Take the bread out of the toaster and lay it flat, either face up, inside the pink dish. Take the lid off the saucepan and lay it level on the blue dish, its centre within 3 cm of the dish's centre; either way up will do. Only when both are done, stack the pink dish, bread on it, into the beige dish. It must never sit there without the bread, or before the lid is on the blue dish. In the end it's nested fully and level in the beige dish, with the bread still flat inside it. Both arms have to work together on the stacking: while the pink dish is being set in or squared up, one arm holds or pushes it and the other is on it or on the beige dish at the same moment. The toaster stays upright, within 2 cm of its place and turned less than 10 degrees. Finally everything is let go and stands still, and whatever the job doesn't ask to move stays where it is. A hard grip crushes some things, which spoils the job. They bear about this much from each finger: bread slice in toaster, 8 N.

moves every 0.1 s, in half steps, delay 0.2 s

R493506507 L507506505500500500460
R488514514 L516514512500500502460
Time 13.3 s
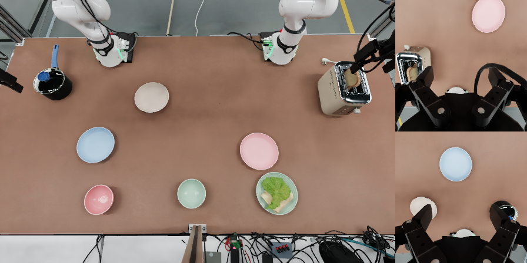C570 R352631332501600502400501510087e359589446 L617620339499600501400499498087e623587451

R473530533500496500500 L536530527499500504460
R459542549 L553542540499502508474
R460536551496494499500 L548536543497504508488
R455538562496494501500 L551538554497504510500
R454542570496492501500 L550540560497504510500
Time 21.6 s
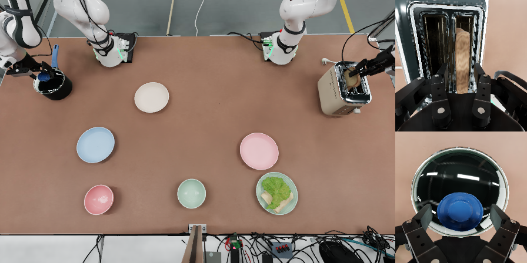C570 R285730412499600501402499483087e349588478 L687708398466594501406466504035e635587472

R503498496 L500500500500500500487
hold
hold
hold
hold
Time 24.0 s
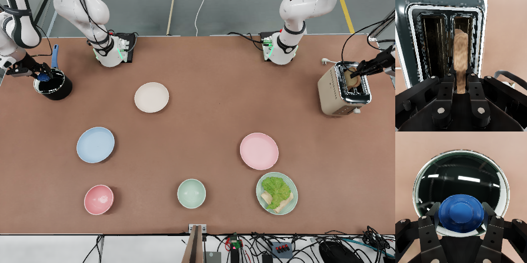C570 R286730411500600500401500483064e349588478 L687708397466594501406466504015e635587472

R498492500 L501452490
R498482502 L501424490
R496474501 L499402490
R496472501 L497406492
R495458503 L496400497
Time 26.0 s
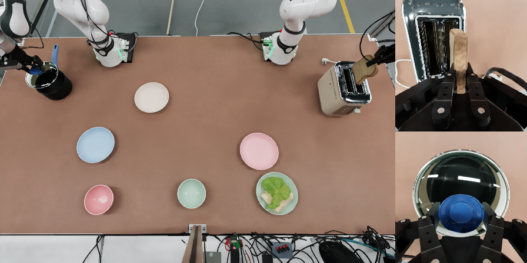C570 R286716412500600501401500484064e354590490 L687684396466594501406466504015e632587481

L498506500
L498506500
L498506500
L500504498
L500504498
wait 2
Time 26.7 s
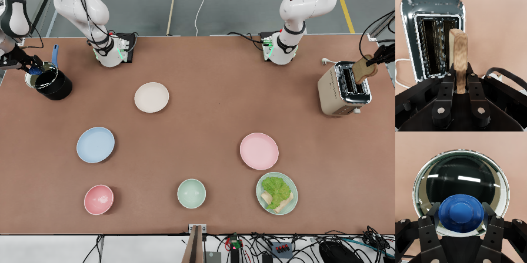C570 R286716412500600501401500483064e354591490 L687684396465594501406465504015e632587481

L503502496
L503502496
L503502496
L503502496
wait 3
R507500491 L491500493
R515500482 L480498485502498502500
R532500458498496500490 L458496470501496506500
R549500438 L436492454499494510500
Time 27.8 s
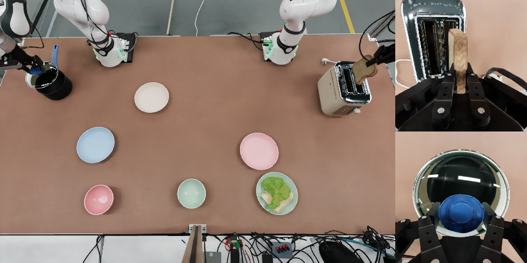C570 R286716411500600501401500484064e354590490 L686684396466594502406466505015e632587481

R547500440 L440492455499492510500
R554502433498496498490 L432492452499492510500
R559504428497496495490 L428490449498490512500
R564504418497494493490 L419488442496490514500
R569506413497494493490 L416488439496490514500
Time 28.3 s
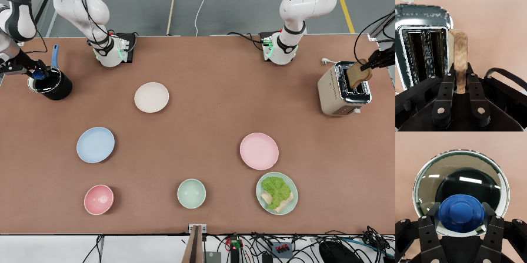C570 R294715402497600501402498480064e354590488 L676684388463593501407463503015e632587480

R567508411499496494490 L414488437498488514500
R563512412501496496490 L414488439498488514500
R559514410503496496490 L416494439498488514500
R558516407505496497490 L418500440498490514500
R556516405505496497490 L420504440498490514500
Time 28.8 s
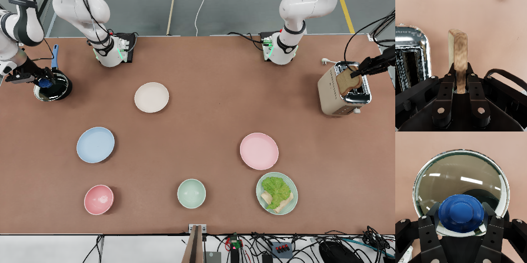C570 R308714389498600498403498476064e352589484 L661682378457590498410457499015e632587478

R554520405505496497490 L420514438498490514500
R554524403505496497490 L422522438500490514500
R554528403505496497490 L422528438500490514500
R556532403504496499490 L424532441500488514500
R556534403504496499490 L424536439500488514500
